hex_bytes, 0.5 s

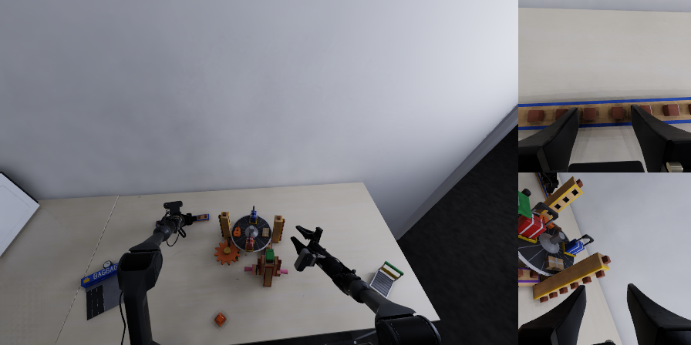R 161 761 407, -57 18 80, 31 -86 41, 45. L -353 938 576, -11 79 60, 98 -1 18, 60. Camera 971, 2 72 69, 100 -2 0

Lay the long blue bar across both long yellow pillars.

8008008008008008008D57FB80283B7F1817801663
